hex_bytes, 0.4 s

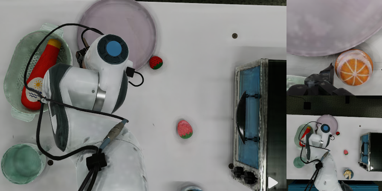R -168 1039 105, -27 96 -6, 50 8 -86, 70. Camera 1061, 2 100 4, 100 -2 0

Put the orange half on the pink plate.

80580880F800800800290
